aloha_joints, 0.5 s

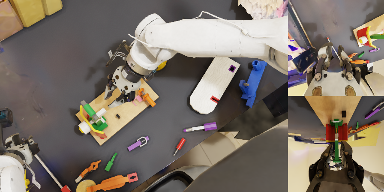R joints -2 -59 -13 -75 154 46 -17, 448 -2 128, -8 70 -71, -99 -11 1, 24. L joints -6 -25 13 -112 -2 25 -43, 468 246 177, 47 -17 -87, -35 -94 0, 15. Camera 208 46 1001, 22 -15 -96, -56 -83 0
[-0.113, -0.431, 0.232, -1.947, -0.031, 0.434, -0.757, 0.12, -0.034, -1.028, -0.229, -1.304, 2.695, 0.808, -0.299, 0.20]

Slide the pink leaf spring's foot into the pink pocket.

[-0.113, -0.431, 0.232, -1.947, -0.031, 0.434, -0.757, 0.13, -0.033, -1.031, -0.228, -1.306, 2.698, 0.803, -0.301, 0.22]
